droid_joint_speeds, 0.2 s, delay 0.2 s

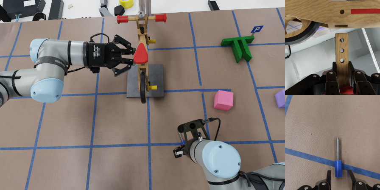R joints 106 -93 153 -166 -89 0, 297 -147 42, 25 8 -96, 27 -96 -1, 29. L joints -87 -106 -112 -53 14 -69, 549 13 281, 6 -97 -24, 94 -3 33, 20. Camera 179 -17 801, 41 4 -91, -2 -100 -6

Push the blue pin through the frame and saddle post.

[-0.01, 0.12, 0.01, -0.13, 0.00, 0.00, 0.67, 0.00, 0.00, 0.00, 0.00, 0.00, 0.00, 1.00]
